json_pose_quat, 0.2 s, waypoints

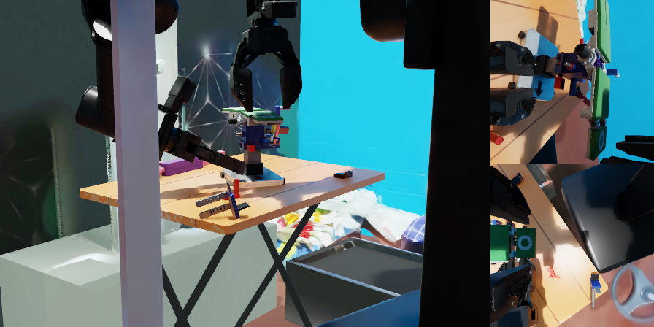R 260 69 172, -11 0 -99, 36 93 -4, 66. L 353 81 45, -12 -90 -42, -99 14 -1, 20. Camera -696 858 311, 78 -60 -20, -61 -79 0
{"right": {"position": [0.260, 0.069, 0.172], "rotation": [0.052, -0.184, -0.981, 0.008], "gripper": 0.066}, "left": {"position": [0.353, 0.081, 0.045], "rotation": [0.403, 0.550, -0.638, 0.357], "gripper": 0.020}}

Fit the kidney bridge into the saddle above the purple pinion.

{"right": {"position": [0.259, 0.064, 0.190], "rotation": [0.078, -0.209, -0.974, -0.028], "gripper": 0.045}, "left": {"position": [0.354, 0.086, 0.048], "rotation": [0.403, 0.552, -0.638, 0.356]}}
